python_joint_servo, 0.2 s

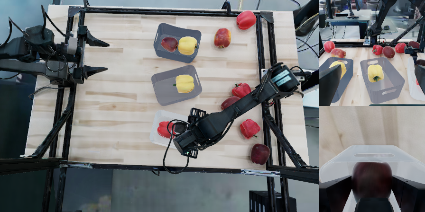R joints 33 123 96 -57 7 45, -226 -87 65, 3 16 -99, -98 21 1, 59. L joints 1 20 29 -19 0 1, 2 221 281, 1 -99 -17, -100 -1 0, 80. Camera -309 25 959, 21 1 -98, 3 -100 0
right.servo_j([0.574, 2.144, 1.681, -0.995, 0.117, 0.792])
right.gripper.move(0.059)
left.servo_j([0.011, 0.352, 0.509, -0.339, 0.003, 0.019])
left.gripper.move(0.080)

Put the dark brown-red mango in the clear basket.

right.servo_j([0.573, 2.151, 1.672, -0.980, 0.116, 0.797])
right.gripper.move(0.018)
